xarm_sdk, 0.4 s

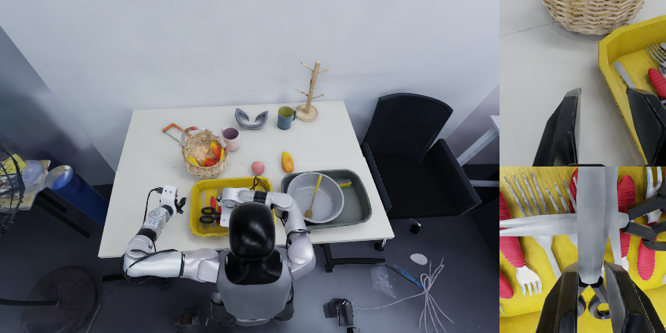R 277 86 61, 17 10 -98, 14 98 13, 16. L 306 272 120, 78 -25 -57, -29 -96 2, 33. Camera -191 19 1071, 55 -2 -83, -4 -100 0
right.set_servo_cartesian([276.8, 86.4, 60.8, 172.6, 8.6, 170.6])
right.set_gripper_position(164)
left.set_servo_cartesian([306.2, 272.1, 120.4, 178.5, -55.2, -15.6])
left.set_gripper_position(339)

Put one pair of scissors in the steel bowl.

right.set_servo_cartesian([281.1, 87.8, 67.2, 172.0, 9.5, 170.1])
right.set_gripper_position(0)
left.set_servo_cartesian([306.2, 272.0, 120.3, 178.3, -55.1, -15.5])
left.set_gripper_position(331)
